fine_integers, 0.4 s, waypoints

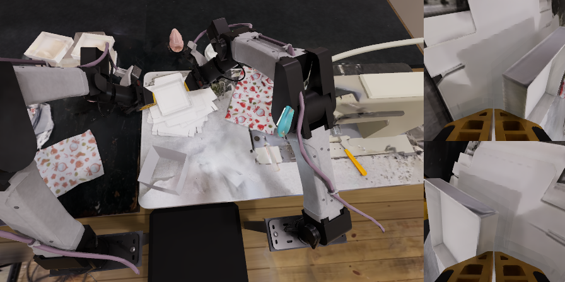R 466 24 37, -6 74 -67, 55 -54 -64, 0. L 425 142 27, 23 -69 -69, -4 -71 70, 0. Camera 50 8 572, 38 -8 -92, -9 -99 5
46580,2403,3743,-22141,-6877,-2308,0,42472,14171,2688,23466,619,2910,0

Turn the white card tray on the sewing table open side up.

46409,1260,3859,-22066,-6839,-1989,0,42222,15780,3561,23529,567,3048,0
